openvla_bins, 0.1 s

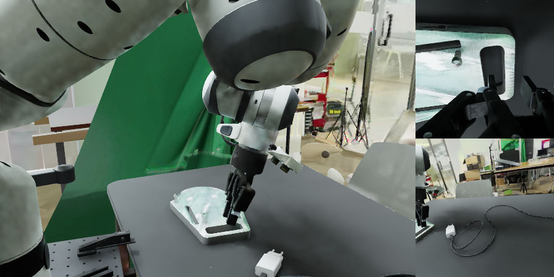R 51 177 838, -29 95 15, 16 20 -97, 36. Camera 457, 0 -96 -27

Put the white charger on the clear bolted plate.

129 124 126 127 143 129 104
